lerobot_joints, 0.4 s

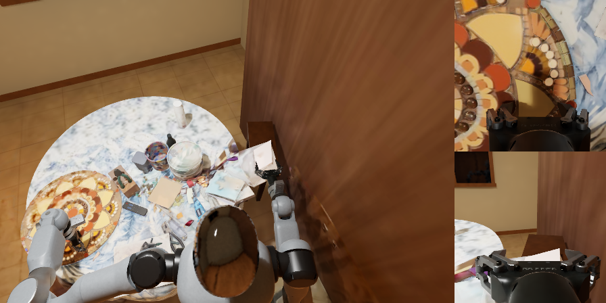R joints -81 79 31 115 8 -25 -6, 548 -226 166, 96 12 -24, 12 -99 0, 102. L joints 141 -20 -80 -81 5 10 67, 178 708 17, -6 8 -100, -85 -53 1, 80. Camera -99 4 1314, 52 -2 -85, -3 -100 1
{"right_j1.pos": -80.5, "right_j2.pos": 79.2, "right_j3.pos": 31.0, "right_j4.pos": 115.4, "right_j5.pos": 8.1, "right_j6.pos": -25.4, "right_j7.pos": -6.0, "right_grip.pos": 100, "left_j1.pos": 141.4, "left_j2.pos": -20.0, "left_j3.pos": -80.4, "left_j4.pos": -81.0, "left_j5.pos": 4.7, "left_j6.pos": 10.4, "left_j7.pos": 66.8, "left_grip.pos": 78}

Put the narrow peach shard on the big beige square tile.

{"right_j1.pos": -80.5, "right_j2.pos": 79.2, "right_j3.pos": 31.0, "right_j4.pos": 115.4, "right_j5.pos": 8.1, "right_j6.pos": -25.4, "right_j7.pos": -6.0, "right_grip.pos": 100, "left_j1.pos": 141.8, "left_j2.pos": -19.8, "left_j3.pos": -80.6, "left_j4.pos": -81.0, "left_j5.pos": 4.9, "left_j6.pos": 10.4, "left_j7.pos": 66.7, "left_grip.pos": 79}
